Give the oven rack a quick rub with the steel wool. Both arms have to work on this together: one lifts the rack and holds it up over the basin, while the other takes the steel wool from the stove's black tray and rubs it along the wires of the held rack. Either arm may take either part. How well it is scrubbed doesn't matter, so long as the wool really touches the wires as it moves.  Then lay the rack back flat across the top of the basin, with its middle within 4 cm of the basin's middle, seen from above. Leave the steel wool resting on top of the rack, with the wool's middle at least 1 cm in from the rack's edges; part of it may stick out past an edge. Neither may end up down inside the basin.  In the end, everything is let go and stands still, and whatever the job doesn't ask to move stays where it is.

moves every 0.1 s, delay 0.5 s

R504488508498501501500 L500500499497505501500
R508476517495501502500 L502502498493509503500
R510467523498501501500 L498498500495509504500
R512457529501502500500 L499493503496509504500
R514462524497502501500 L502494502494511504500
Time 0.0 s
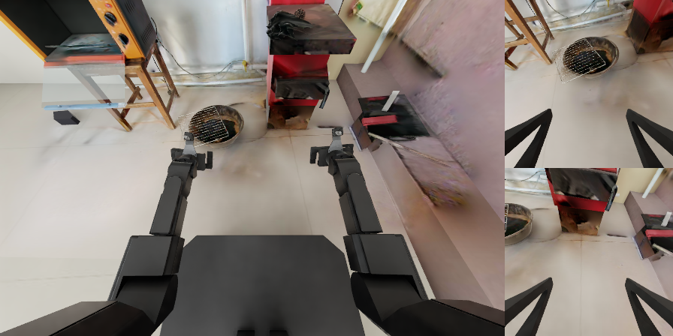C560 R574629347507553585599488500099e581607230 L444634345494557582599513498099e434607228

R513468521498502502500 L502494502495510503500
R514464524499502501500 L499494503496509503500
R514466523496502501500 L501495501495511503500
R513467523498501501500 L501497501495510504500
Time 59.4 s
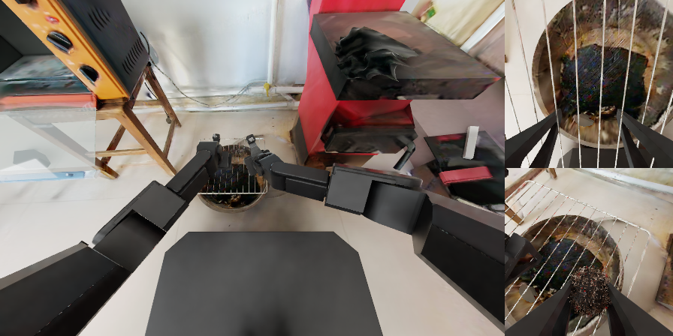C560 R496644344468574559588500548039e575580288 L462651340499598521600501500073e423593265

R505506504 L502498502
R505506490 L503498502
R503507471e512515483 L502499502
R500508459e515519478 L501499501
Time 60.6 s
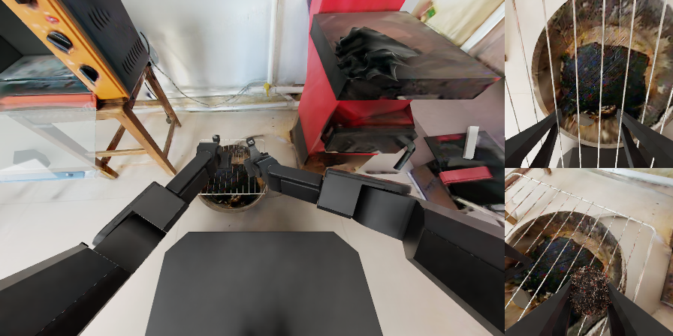C560 R496647341470574561589500545039e574584284 L462651339499598520600501500074e423593264

R500512509497498499500 L500499503
R501510524497499498500 L501498503
R504508523 L504496503
R508505528500502497500e492498506 L508495503
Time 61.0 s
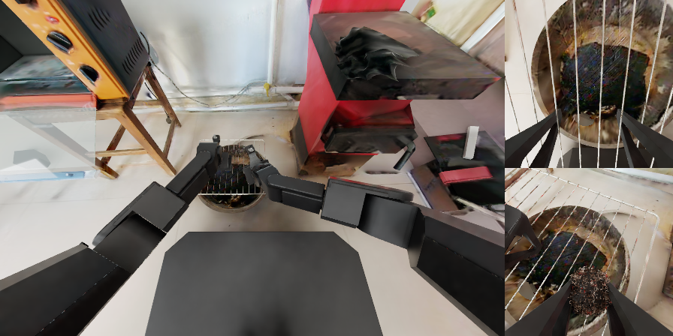C560 R496647337470573561589499545039e575585282 L462651339499598520600501500073e423593264

R507506529e491497506 L507496503
R507507525 L506497503
R508505520 L506497503
R506507515 L504497503
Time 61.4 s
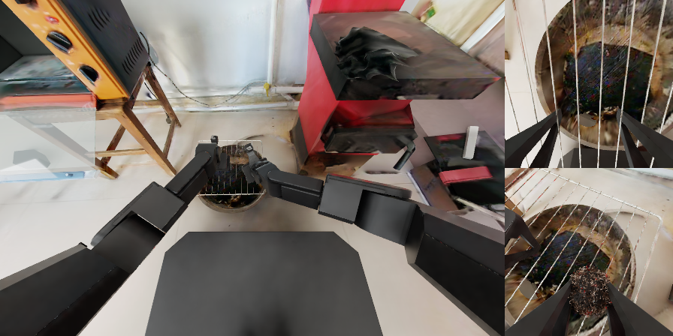C560 R495648343468574558588501548039e573584284 L460652339497598520600503501074e423593264

R505507502 L503498503
R505507489 L503497503
R502507470 L502498503
R500509458 L500499503
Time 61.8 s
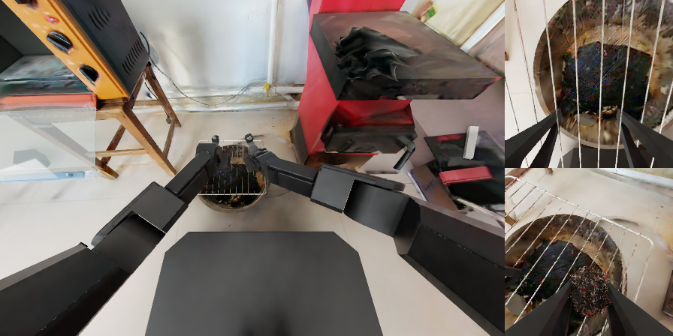C560 R495648352468574559588500548039e570582287 L461652339498598520600502500074e423593264

R497515458498497500500 L497501502
R496516458497497500500 L496501502
R496515453498497500500 L496500503
R495515454497496500500 L496500503
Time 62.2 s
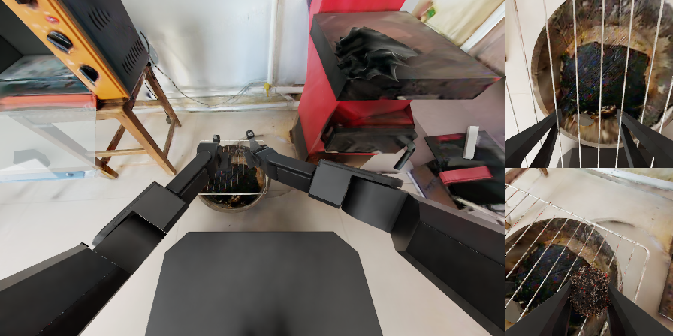C560 R497646352471574561590499544039e570582287 L462651339499598520600501499074e423593264

R495517459496496500500 L496501503
R496515464497497499500e504515481 L496500504
R496516475497497499500e501512486 L496500503
R496516487495498501500 L496500503
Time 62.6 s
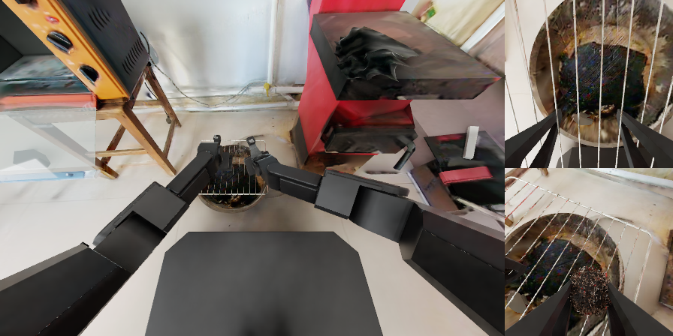C560 R497647343471573562590499544039e573585283 L463651339499598520600501499074e423593264

R497514498496498500500 L497499504
R498511503497498499500 L499498504
R500509504498499498500 L500497504
R503508504 L503496504
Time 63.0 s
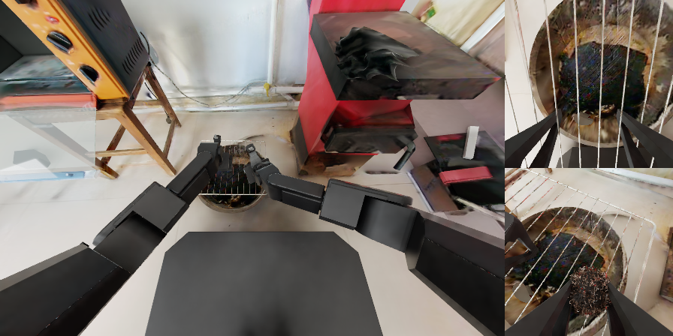C560 R497648338470573562589499545039e575587280 L462651339499598519600501499073e423593264

R504507503 L503496504
R504507503 L503496504
R504507504 L503496504
R503506505 L503497504
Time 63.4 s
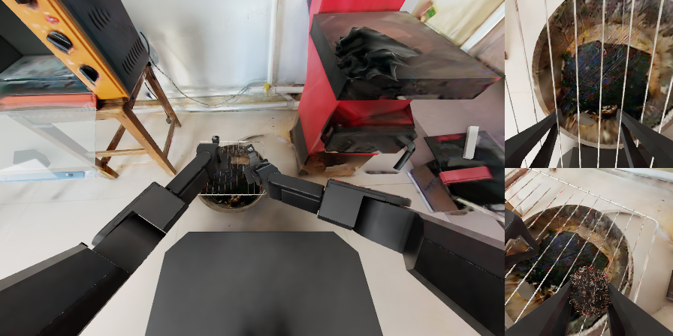C560 R495649339468574560588500547039e574587280 L461652339498598520600502500074e423593264

R503506504 L503497504
R503507501 L502498503
R503508497 L502499501
R503508495 L502499501
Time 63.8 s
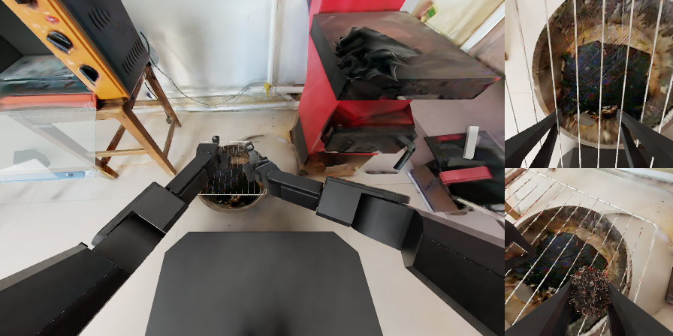C560 R495649342468574559588500547039e573586281 L461652339498598520600502500074e423593264

R504507495 L502499501
R500500500500500500500 L502499501
L502499501
L502500501
